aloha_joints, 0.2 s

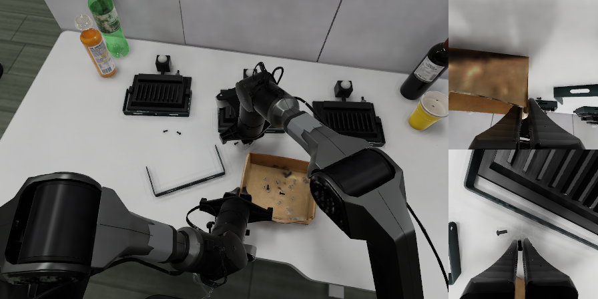R joints 39 139 -109 -3 63 2, 391 -11 25, 6 4 -100, 58 -82 0, 5. L joints -76 118 -57 78 48 38, 240 -20 50, 73 -4 -68, -2 100 -8, 6. Camera 13 -28 705, 45 9 -89, 19 -98 0
[-1.327, 2.063, -0.991, 1.357, 0.838, 0.664, 0.06, 0.682, 2.421, -1.904, -0.045, 1.101, 0.041, 0.05]

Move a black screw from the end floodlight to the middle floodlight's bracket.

[-1.327, 2.063, -0.991, 1.357, 0.838, 0.664, 0.03, 0.679, 2.429, -1.887, -0.055, 1.077, 0.037, 0.00]
